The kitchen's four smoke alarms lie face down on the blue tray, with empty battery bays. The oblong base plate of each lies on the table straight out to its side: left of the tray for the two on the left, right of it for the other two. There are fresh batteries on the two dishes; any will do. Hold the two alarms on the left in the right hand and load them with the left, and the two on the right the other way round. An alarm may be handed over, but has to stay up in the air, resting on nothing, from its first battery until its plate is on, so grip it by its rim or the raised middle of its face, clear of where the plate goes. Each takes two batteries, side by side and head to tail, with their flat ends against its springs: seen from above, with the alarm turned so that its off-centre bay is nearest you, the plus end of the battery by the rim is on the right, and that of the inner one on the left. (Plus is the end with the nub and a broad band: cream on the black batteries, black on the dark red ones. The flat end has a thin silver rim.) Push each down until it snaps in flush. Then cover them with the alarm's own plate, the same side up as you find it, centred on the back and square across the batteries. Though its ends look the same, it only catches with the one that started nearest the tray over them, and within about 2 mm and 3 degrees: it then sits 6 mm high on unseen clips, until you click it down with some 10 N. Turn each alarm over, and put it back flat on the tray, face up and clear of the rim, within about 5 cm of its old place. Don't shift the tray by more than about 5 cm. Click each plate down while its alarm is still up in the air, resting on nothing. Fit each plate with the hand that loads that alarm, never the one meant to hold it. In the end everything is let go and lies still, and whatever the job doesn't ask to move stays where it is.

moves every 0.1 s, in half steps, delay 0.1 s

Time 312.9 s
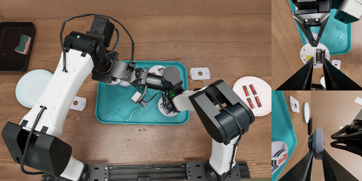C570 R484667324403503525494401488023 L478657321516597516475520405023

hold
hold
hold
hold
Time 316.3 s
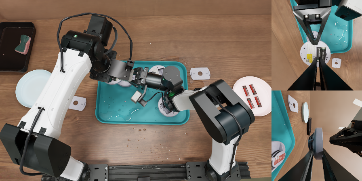C570 R484665324403502524495401487023 L476656321514597518475521405007

R502508496 L476488499505500507500
R502506496 L480490499504500504500
L482490500504500504500
L482490500504500504500
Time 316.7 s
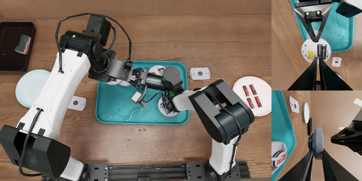C570 R484666323403502524495401487023 L475656321513597519475521406007

L482490500504500504500
L485490499
L489494499
L494500499
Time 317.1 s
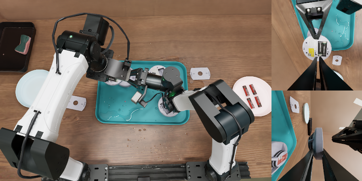C570 R484666323403503524494401488023 L473654322511597521475523406007

hold
hold
hold
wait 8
L487506496497482496540
